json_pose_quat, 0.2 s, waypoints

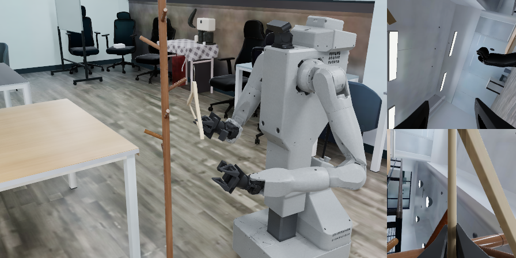R 596 88 1031, 90 19 38, -41 15 90, 9. L 605 284 876, 88 11 47, 48 -19 -86, 48. Base. Head -14 28. Camera 1299 1424 1549, -43 -84 -34, -89 46 0
{"right": {"position": [0.596, 0.088, 1.031], "rotation": [0.594, 0.299, 0.468, 0.581], "gripper": 0.009}, "left": {"position": [0.605, 0.284, 0.876], "rotation": [0.566, -0.426, 0.292, -0.643], "gripper": 0.048}, "base": [0.000, 0.000, 0.000], "head": [-0.250, 0.492]}

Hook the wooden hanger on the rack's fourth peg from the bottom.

{"right": {"position": [0.598, 0.086, 1.032], "rotation": [0.595, 0.299, 0.464, 0.585], "gripper": 0.000}, "left": {"rotation": [0.566, -0.426, 0.291, -0.643]}, "head": [-0.249, 0.491]}
